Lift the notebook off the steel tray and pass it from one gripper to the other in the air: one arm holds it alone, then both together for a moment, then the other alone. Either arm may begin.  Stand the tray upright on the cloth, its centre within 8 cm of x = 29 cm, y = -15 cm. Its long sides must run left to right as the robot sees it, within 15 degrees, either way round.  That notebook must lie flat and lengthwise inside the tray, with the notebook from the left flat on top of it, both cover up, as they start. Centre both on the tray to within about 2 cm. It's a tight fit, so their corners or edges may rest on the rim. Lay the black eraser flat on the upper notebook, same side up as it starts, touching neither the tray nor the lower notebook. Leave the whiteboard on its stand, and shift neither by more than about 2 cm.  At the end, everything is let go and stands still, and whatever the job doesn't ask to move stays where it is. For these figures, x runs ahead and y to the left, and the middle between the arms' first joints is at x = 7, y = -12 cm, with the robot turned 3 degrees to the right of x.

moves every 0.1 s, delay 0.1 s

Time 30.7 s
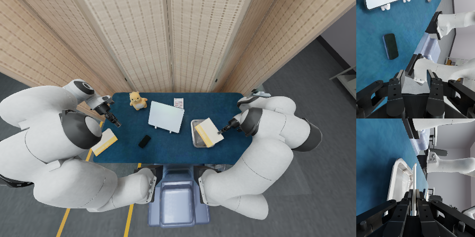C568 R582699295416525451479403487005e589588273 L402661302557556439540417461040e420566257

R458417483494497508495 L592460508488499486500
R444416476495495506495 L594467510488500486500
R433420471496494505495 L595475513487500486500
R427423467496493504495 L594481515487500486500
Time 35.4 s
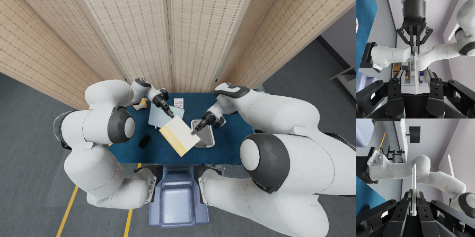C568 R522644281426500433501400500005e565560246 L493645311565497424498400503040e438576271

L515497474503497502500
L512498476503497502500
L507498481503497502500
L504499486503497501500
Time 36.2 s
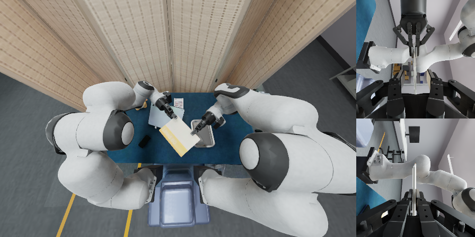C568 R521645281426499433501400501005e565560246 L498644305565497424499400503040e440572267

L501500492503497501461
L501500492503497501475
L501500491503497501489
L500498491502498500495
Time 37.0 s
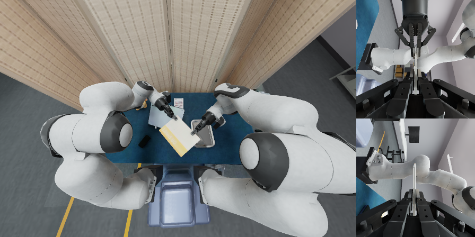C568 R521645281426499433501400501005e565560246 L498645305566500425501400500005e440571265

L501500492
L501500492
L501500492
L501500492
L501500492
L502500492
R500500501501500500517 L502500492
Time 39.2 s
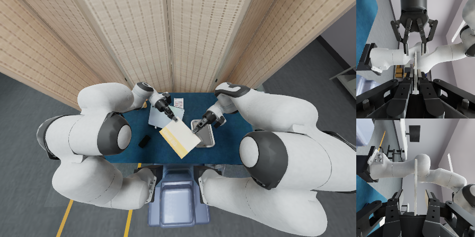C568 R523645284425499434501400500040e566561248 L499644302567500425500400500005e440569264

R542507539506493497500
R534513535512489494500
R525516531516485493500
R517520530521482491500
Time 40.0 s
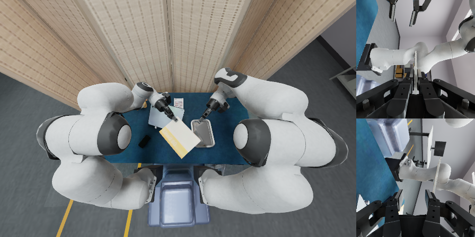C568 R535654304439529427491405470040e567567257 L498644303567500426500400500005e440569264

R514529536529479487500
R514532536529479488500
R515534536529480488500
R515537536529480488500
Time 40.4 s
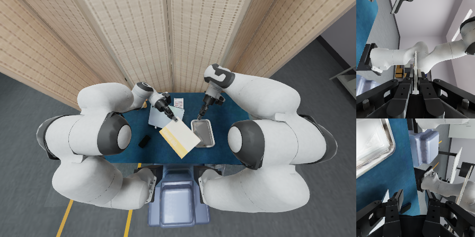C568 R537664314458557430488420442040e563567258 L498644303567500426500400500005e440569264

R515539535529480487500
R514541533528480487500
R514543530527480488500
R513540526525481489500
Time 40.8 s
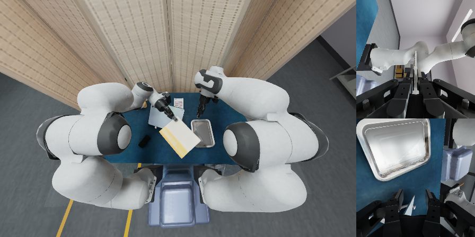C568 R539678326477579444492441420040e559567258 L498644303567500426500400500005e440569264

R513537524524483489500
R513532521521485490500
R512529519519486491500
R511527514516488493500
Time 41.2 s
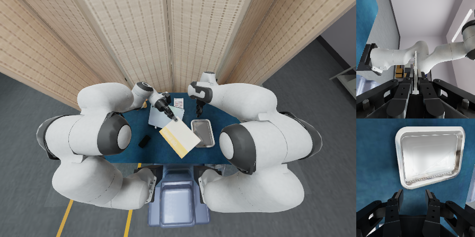C568 R541691333492592461499461408040e557567258 L498644303567500426500400500005e440569264

R510526511513489494500
R509526505509492496500
R508525501506494497500
R507520500504495497500
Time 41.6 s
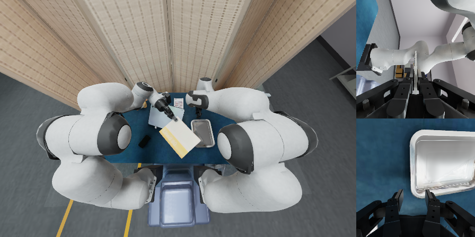C568 R542701335498596471504471404040e555567258 L498644303567500426500400500005e440569264

R507516501503495497500
R506507503503496497500
R506501505503496498500
R506497506503496498500
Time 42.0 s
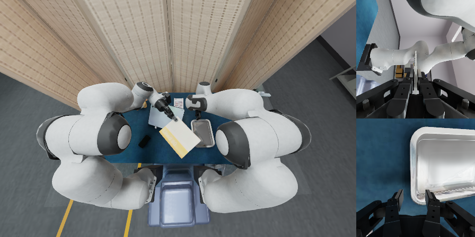C568 R542707333499596471504471404040e555569261 L498644303567500426500400500005e440569264

R506495506503496498500
R506495506503496498500
R506495506503496498500
R506495506503496498500
R505495505502497498500
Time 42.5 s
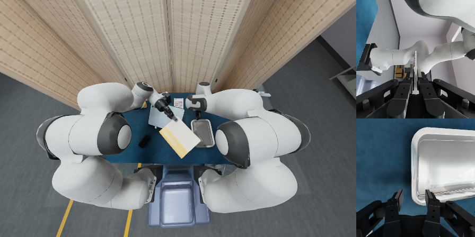C568 R542707334500596472505472404040e555569261 L498644303567500426500400500005e440569264

R504495503
R502495502
R501495501
R501495501
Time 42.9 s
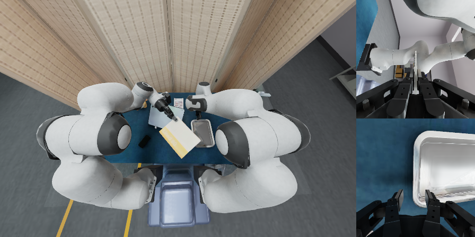C568 R543707334501596473507473404040e555569261 L498644303567500426500400500005e440569264

R501495501
R502495501
R502495501
R501495501
R501495501
R500496500
R500498499
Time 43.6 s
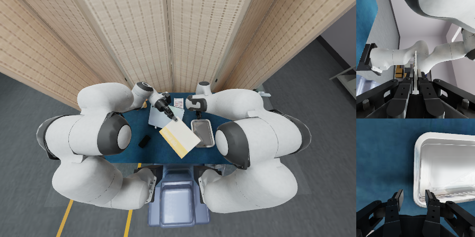C568 R544706335502596474507474404040e555569260 L498644303567500426500400500005e440569264

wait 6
R500506496
R500512495
R500520493500501500500
R500526494
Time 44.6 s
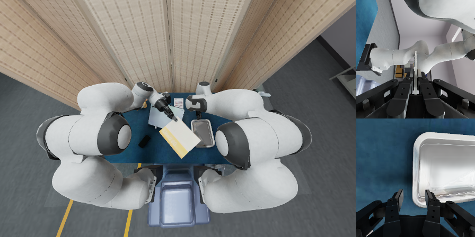C568 R544706334502596473507473404040e555569260 L498644303567500426500400500005e440569264

R500529496
R499530497
R499528500
R499525501
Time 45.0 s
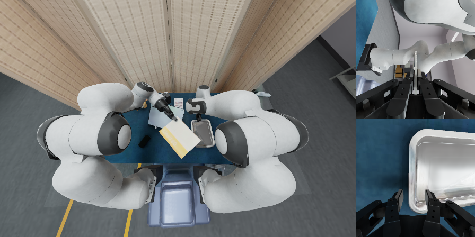C568 R544712331502596473507473404040e555570261 L498644303567500426500400500005e440570264

R499519503501502500490
R499514504501502500490
R498510505501501500491
R498508506
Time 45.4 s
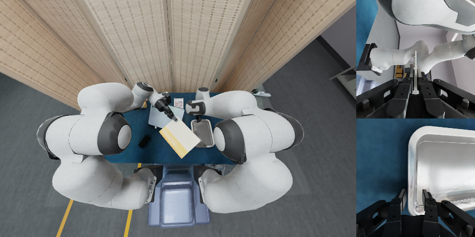C568 R544715330502596473507472404030e555571263 L498644303567500426500400500005e440570264

R498508506
R498508506
R498508506
R498508506
R498508505
R498506504
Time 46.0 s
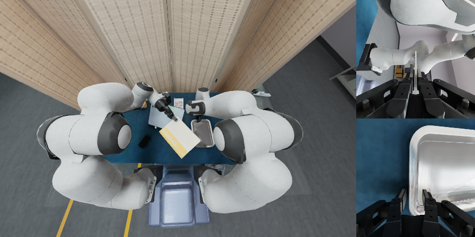C568 R544716331502596473507473404030e555572264 L498644303567500426500400500005e440570264

R498504503500501500485
R499502503500501500485
R499500503500502500471
R499499503500502500485
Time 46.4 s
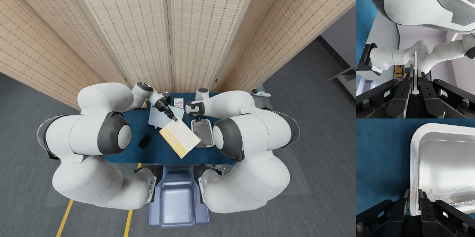C568 R544718331502596473507473404015e554572265 L498644303567500426500400500005e440570264

R499499503500501500485
R499499503500501500486
R499493503
R500487502
R503484498498505500490
R506481494497508500490
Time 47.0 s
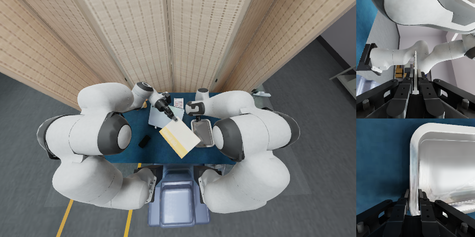C568 R544717331502596473506473404014e555572265 L498644303567500426500400500005e440570264

R511480486494515501490
R515480479492520501490
R518482472490526503490
R518484469490529504490
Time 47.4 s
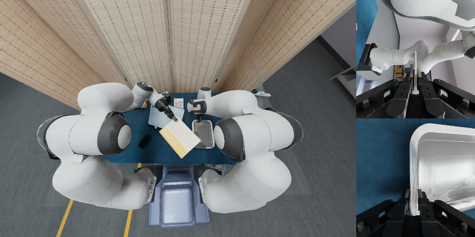C568 R548716329500595468494468405013e556572264 L498644303567500426500400500005e440570264

R517486466490531505490
R516487464491531505490
R513487462491531506490
R511486461491531506490
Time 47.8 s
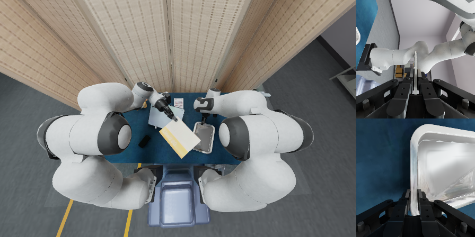C568 R555716321488591461470460414012e560571263 L498644303567500426500400500005e440570264

R509484460491531507490
R508483460491531508490
R505482460492531509490
R504482460493531509490
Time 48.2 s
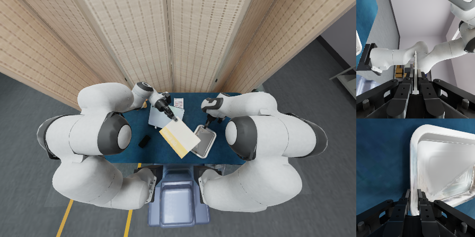C568 R561716312473587459449451429012e564570261 L498644303567500426500400500005e440570264

R501482459493531510490
R498482458494531510490
R494482458494531511490
R491482458495531512490
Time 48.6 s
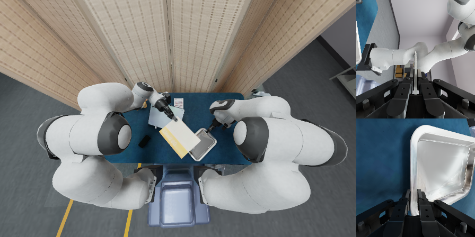C568 R564716301456582463435443450011e569568258 L498644303567500426500400500005e440570264

R487482459495531513490
R484482459496531514490
R479482460498530514490
R476483462499529514490
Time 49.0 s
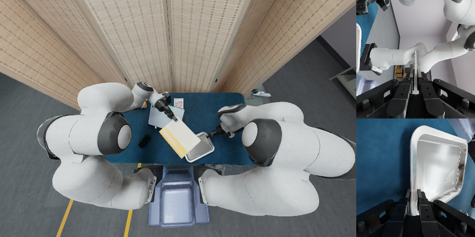C568 R563716289439575474430434474011e573565254 L498644303567500426500400500005e440570264

R469483464501527512490
R464483467502526509490
R459485475503522506490 L500502497500498502495
R457487481504518502490 L499504495501496503495
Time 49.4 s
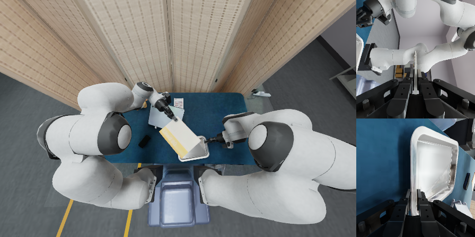C568 R556716279427567489433426495010e574563250 L498644303567500426500400500005e440569264

R461492489504511501490 L498509489502490506495
R466496495503506500490 L497513483504485508495
R477501499503503499490 L496517473506477512495
R486505501503503499490 L495516466508472514495
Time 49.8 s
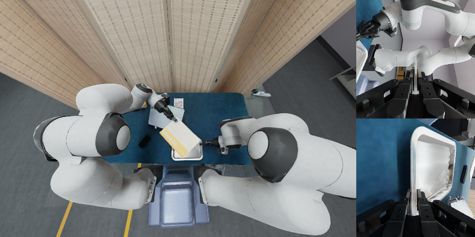C568 R546715275425566498434425501010e571561247 L498649302571504430505400499005e439568261

R492504500503502500514 L493518461509468516495
R495503499503502500508 L491521458509466517495
R496501499502502500518 L487528459509466517495
R495500499502502500509 L483535461509466517495
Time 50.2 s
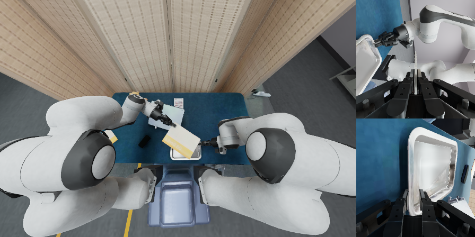C568 R545716275426567498433426501019e570561247 L495657296585521452522402495005e437558244

R500494499502502501509 L480540466508469515495
R505489499502502501500 L478543470508471514495
R515478501502502501500 L480543474508475512495
R525467503 L483543477508478510495
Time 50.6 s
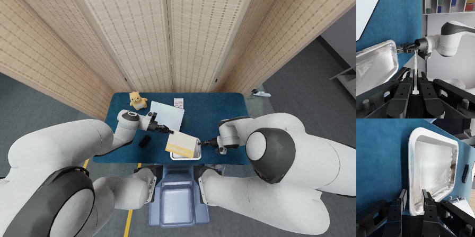C568 R546716275426567498433426501028e571561246 L490669288590538479538408498005e435553226

R526454513502503502500 L492540478506483508495
R523446523503503502500 L500538478505488506495
R515447527503503502500 L509533479504493505495
R509451525502502502500 L514530481503496504495
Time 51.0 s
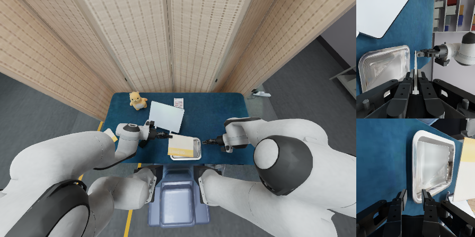C568 R555708279426568499432426501028e571558239 L489680284590544496544410501005e435552222

R503461518 L513526484503498503495
R501470511 L509524487502499502495
R499480504 L503519490
R498486499 L498515493501499502495
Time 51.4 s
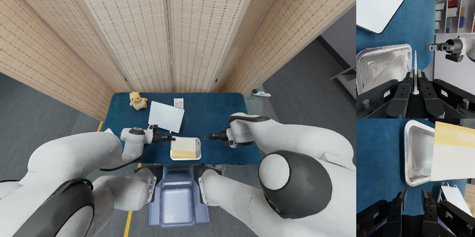C568 R557699286427568501432427500028e570555231 L494685280589545497545411501005e436553224

R498489497 L497512496502499503495
R498489496 L497509497502499503495
R498489497 L497508498502499503495
R497489497 L497507498502499502495
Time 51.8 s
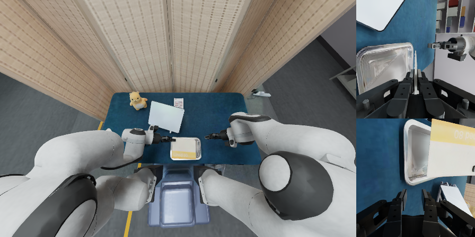C568 R557698286427568501432427500028e569555230 L494687279589545497545411501005e437553226

R497489497 L497507498502499502495
R497489497 L497507498502499502495
R497489497 L497507498502499502495
R497489497 L497507498502499502495
R498490498 L497507497
R499492498 L498506496
R499495498 L499504496
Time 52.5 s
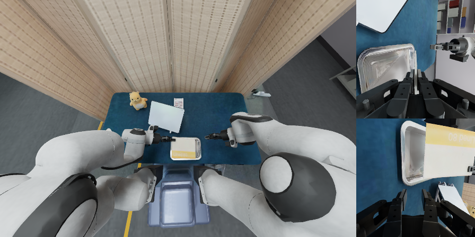C568 R557697286425566501434425501028e569555229 L493688280589546498546411500005e437553226

R498498498 L499503496
R498501497 L499502497
R497502496 L499501497
R497502496 L499501497
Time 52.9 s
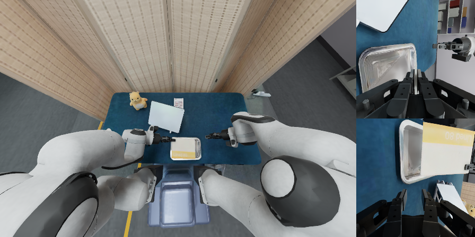C568 R557695286425566501434425501028e569554228 L493689279589546498546411500005e437553227

R497502496 L499501497
R497502496 L499501497
R497502496 L499500498
R498502497 L499500498
R498501498 L499500498
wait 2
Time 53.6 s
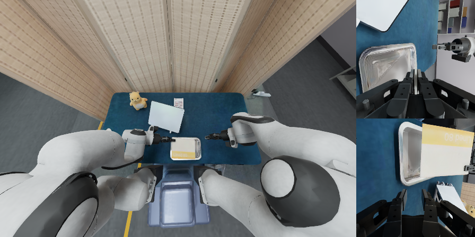C568 R557696285425566501434425501028e569554228 L493689279588547498547411500005e437553227

hold
hold
hold
hold
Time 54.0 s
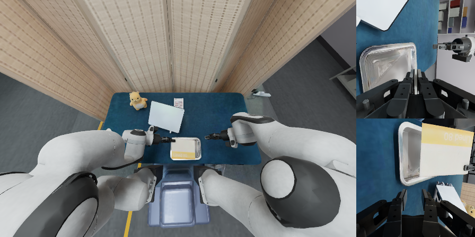C568 R556695285425566501434425501028e569554228 L493689279588547498547412500005e437553227

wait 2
R501502501 L504500502
R501502501 L508501504501499500495
R501501500 L513503506
L516505506500499500495
L517508507
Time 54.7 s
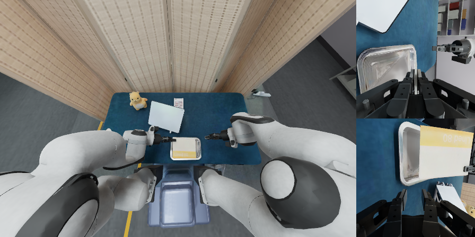C568 R556695285425566501434425501028e569554228 L495689280589546501546411500005e438553227

L517511508
L514514508499500501495
L511516508
L508517507
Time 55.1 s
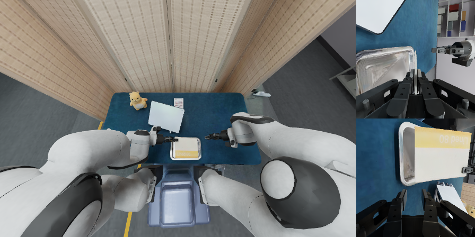C568 R556696285425566501434425501028e569554228 L499690280588547502547411500005e439554229

L505516506
L504513506
L504510505
L505505506499501500514
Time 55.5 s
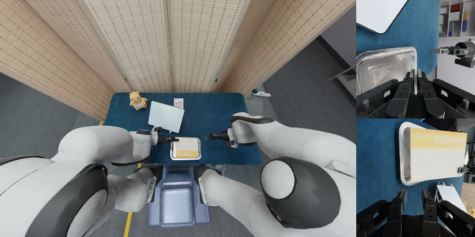C568 R557696285425566501434425501028e569554228 L499693281588547502547412500005e440554233

L505502505500501500511
L505503505500501500521
L504505505500501500512
L500513504499501500510
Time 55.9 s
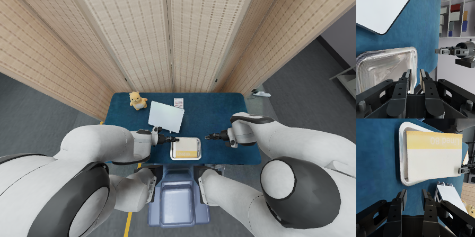C568 R557696285425566501434425501028e569554228 L499693281588547502547412500020e441555234

L497521504
L494529504
L492534506
L492536507
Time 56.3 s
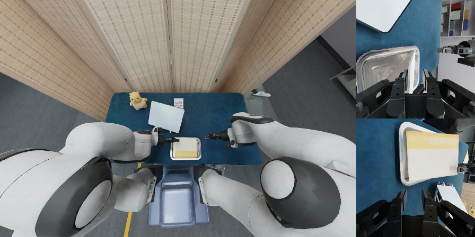C568 R557696285425566501434425501028e569554228 L499697280588548501548412500026e441556238

L493535508
L494531509
L496527509
L492519509
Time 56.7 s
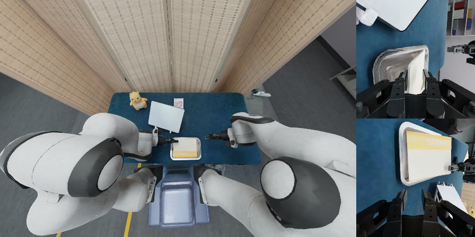C568 R557696285425566501434425501028e569554228 L497705280587549501549413500026e443560248

L487511508500499497500
L481505508500499497500
L475501507
L472498505
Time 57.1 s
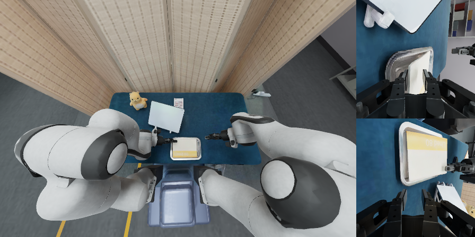C568 R557696285425566501434425501028e569554228 L494709281587549502549413501026e442562253

L471496504
L470487505
L468478506
L460466508
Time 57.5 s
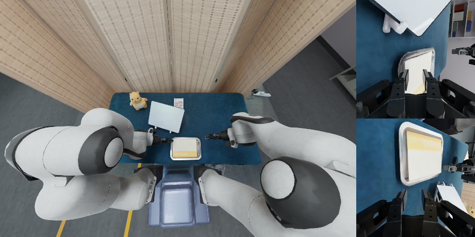C568 R557696285425566501434425501028e569554228 L486708282587548502548413500026e438562252

L453455510
L440454508500496497524
L430456503500493497524
L420466493500490496523
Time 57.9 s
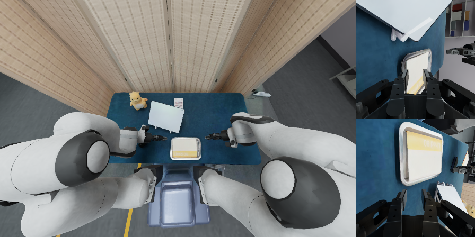C568 R557696285425566501434425501028e569554228 L472699286588548502548412499033e432558245

L415476486500488495511
L413483483499487495500
L412487483499488495500
L411489485500489495500
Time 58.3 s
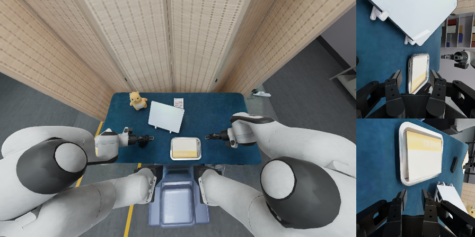C568 R557696285425566501434425501028e569554228 L447693283588544514544410504050e423556236

L409492487500490496500
L407497487500491496500
L406502484499492495500
L405505482498492495500
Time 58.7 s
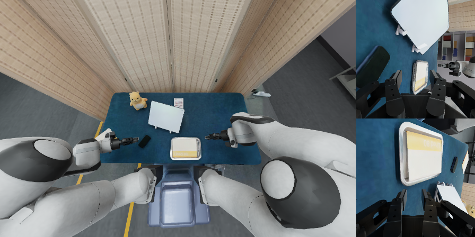C568 R557696285425566501434425501028e569554228 L421688282586541529541409507050e416557234

L405508480497493495500
L405511479497493494500
L406511479498493494500
L406513478498494494500
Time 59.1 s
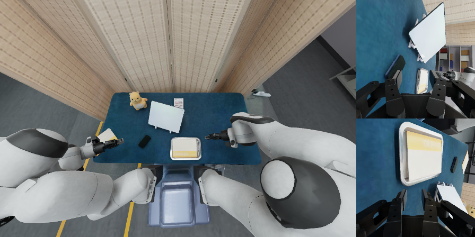C568 R557696285425566501434425501028e569554228 L394687279583538541536408511050e405563241

L406515479498493494500
L405516480498492494500
L405518482499491494500
L406520483499491493500
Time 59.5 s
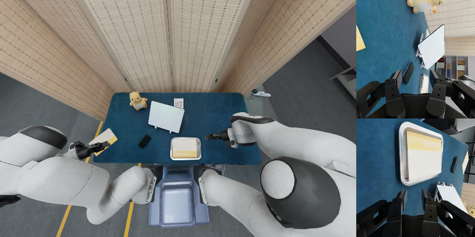C568 R557696285425566501434425501028e569554228 L367689275579535550533406514050e390574245

L407522484499491493500
L409523485498492492500
L412524485498492492500
L419523486498493492500
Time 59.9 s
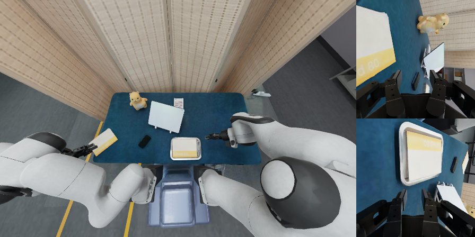C568 R557696285425566501434425501028e569554228 L340693272573532560528405516050e375589244

L425522486499494492500
L435520487499496493500
L442518488498497493500
L453515490498498494500
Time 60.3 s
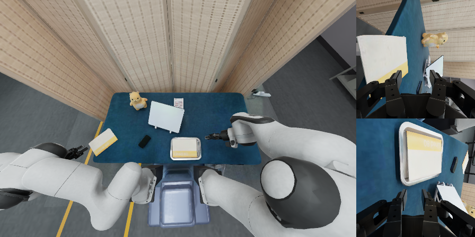C568 R557696285425566501434425501028e569554228 L318697269568528568523404517050e363604237

L460513491498498494500
L471511492498499495500
L478509492498500495500
L487507493497501495500
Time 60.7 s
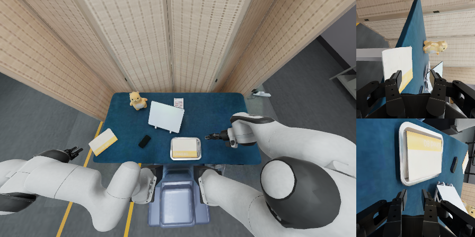C568 R557696285425566501434425501028e569554228 L307700268565527571521404517050e358614231

L493505494497502495500
L497504495497502496500
L499504496498502496500
L500504495498501496500
